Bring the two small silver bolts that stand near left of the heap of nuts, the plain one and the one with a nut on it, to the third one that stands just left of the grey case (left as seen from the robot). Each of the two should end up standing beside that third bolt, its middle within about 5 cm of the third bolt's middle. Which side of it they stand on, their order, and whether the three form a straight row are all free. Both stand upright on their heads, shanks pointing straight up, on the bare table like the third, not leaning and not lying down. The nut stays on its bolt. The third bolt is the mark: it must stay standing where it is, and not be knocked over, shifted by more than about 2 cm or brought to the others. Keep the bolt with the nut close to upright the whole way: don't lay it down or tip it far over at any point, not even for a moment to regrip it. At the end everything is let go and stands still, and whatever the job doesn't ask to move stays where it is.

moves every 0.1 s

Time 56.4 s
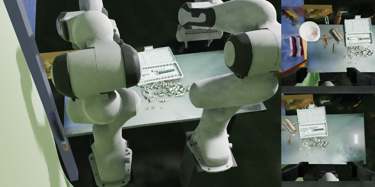C548 R563711512499600498599501515079e581623399 L453708495501600503599499517080e472624380

L508510500499500500460
L515520500498500500460
L524532500497499500469
L531543500496499499490
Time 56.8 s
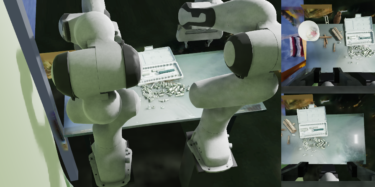C548 R563711512499600498599501515079e581623399 L455711495500600502599500517025e472624381

L535548501496498498507
L536550502495498498505
L536550502495498498505
L536549502494498498505
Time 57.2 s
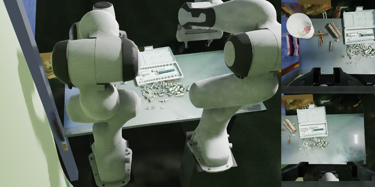C548 R563711512499600498599501515079e581623399 L464723495500600500599500517025e471621387

L528538502495498498505
L527538502495498498505
L528539502495498498505
L532544501495497498505
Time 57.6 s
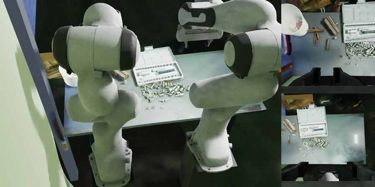C548 R563711512499600498599501515079e581623399 L471732495501600497598500517025e471619396

L528537500495498498505
L529540500495498498505
L530541500494498498505
L533545501494497498505
